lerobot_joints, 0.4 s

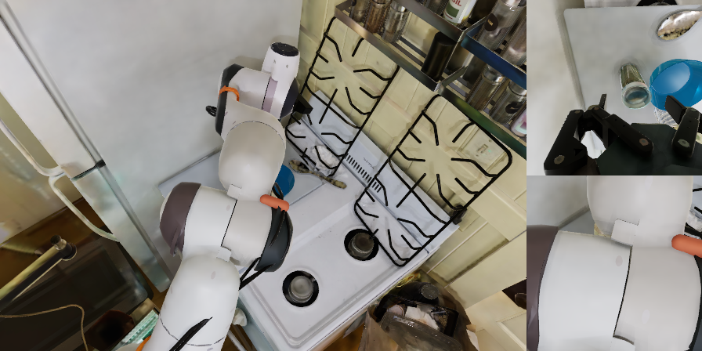R joints 13 41 19 -77 -5 109 -135, 615 334 137, -17 4 -98, -27 -96 0, 87. Camera 94 -134 1108, 39 34 -85, 67 -74 1
{"j1.pos": 12.8, "j2.pos": 40.9, "j3.pos": 18.6, "j4.pos": -77.4, "j5.pos": -5.1, "j6.pos": 109.1, "j7.pos": -135.1, "grip.pos": 100}

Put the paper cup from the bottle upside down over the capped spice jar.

{"j1.pos": 13.5, "j2.pos": 36.9, "j3.pos": 18.6, "j4.pos": -75.5, "j5.pos": -5.7, "j6.pos": 103.1, "j7.pos": -131.0, "grip.pos": 100}
